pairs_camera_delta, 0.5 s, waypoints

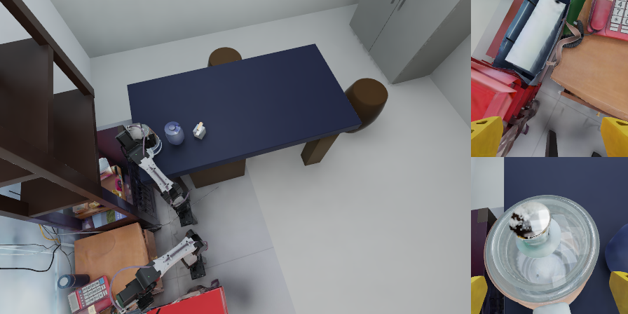R -492 -103 1323, -13 -44 89, 99 -15 6, 93. L -424 610 1095, -38 67 64, -67 -68 31, 71. Camera 1568, 0 -42 -91

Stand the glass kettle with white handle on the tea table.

R: position x=+0 y=+10 z=-30 rotation rx=-0.1 ry=-0.3 rz=+0.1 grip=+1 | L: position x=+0 y=+0 z=+0 grip=+1
